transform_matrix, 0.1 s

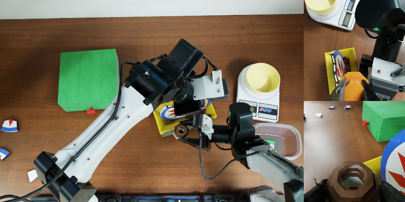R 220 -47 117, 16 94 -31, 99 -17 -1, 47. L 266 -83 277, 8 -59 -80, -100 -9 -4, 18. Camera 28 40 906, 35 1 -94, -1 -100 -1
right matrix: 0.062 0.985 0.159 0.220 0.299 -0.170 0.939 -0.047 0.952 -0.010 -0.305 0.117; gripper: 0.047
left matrix: 0.048 -0.995 0.083 0.266 -0.804 -0.087 -0.588 -0.083 0.593 -0.038 -0.805 0.277; gripper: 0.018

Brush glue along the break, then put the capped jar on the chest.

right matrix: 0.063 0.985 0.160 0.220 0.300 -0.171 0.938 -0.047 0.952 -0.011 -0.307 0.117; gripper: 0.037
left matrix: 0.022 -0.998 0.050 0.240 -0.813 -0.047 -0.581 -0.045 0.582 -0.028 -0.813 0.282; gripper: 0.004
